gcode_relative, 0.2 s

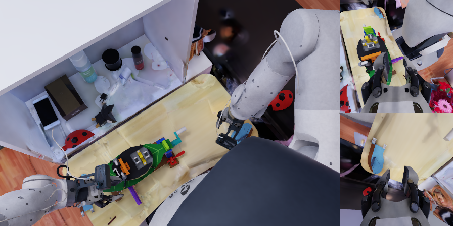R 241 -296 97, 2 16 -99, 87 48 10, 33. L 249 150 222, -40 -75 -53, -91 38 16, 37. Camera 131 39 1150, 25 -17 -95, -57 -82 0

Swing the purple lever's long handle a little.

T1 G91 G1 X-16.4 Y-18.0 Z-6.5 A-2.0 B0.8 C-7.6 S34.2
T2 G91 G1 X-7.5 Y5.1 Z-6.1 A-0.6 B5.7 C5.7 S37.5
